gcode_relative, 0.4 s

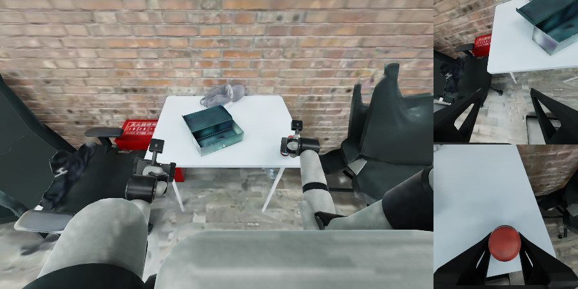R 626 -271 56, 70 -12 -71, -16 -99 0, 45. L 457 286 129, 75 16 -64, 0 -97 -24, 89. Base. Camera 65 63 661, 69 0 -73, 0 -100 0

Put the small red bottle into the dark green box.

T1 G91 G1 X-2.5 Y0.4 Z9.6 A0.2 B1.1 C-0.1 S0.1
T2 G91 G1 X0.0 Y0.0 Z0.0 A0.0 B0.0 C0.0 S89.6
